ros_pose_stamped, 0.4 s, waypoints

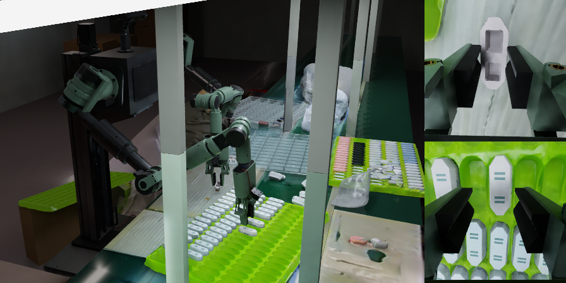R 577 -345 77, 5 11 -99, -19 -98 -12, 33. L 369 -46 42, 4 0 -100, -99 -16 -4, 20. Camera 938 -1677 846, -32 88 -34, 94 34 0
right_pose: {position: {x: 0.5772, y: -0.3455, z: 0.0767}, orientation: {x: -0.994, y: 0.095, z: -0.018, w: 0.059}}
right_gripper: {position: 0.0333}
left_pose: {position: {x: 0.3689, y: -0.0459, z: 0.0419}, orientation: {x: -0.763, y: 0.646, z: -0.016, w: 0.014}}
left_gripper: {position: 0.0203}

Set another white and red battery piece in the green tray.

right_pose: {position: {x: 0.5772, y: -0.3454, z: 0.0767}, orientation: {x: -0.994, y: 0.095, z: -0.018, w: 0.059}}
right_gripper: {position: 0.0356}
left_pose: {position: {x: 0.3690, y: -0.0450, z: 0.0376}, orientation: {x: -0.763, y: 0.646, z: -0.016, w: 0.012}}
left_gripper: {position: 0.0364}
